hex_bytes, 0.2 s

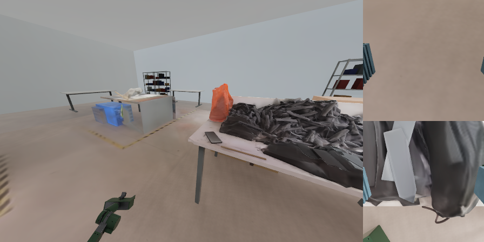R 811 183 282, 20 92 34, 87 0 -50, 86. L -405 817 512, -3 67 75, 100 2 2, 86. Base. Head 0 21. Camera 399, 0 36 93, 100 0 0

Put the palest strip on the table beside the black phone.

80080080080080080000B80080080080080080000187682B83C800800
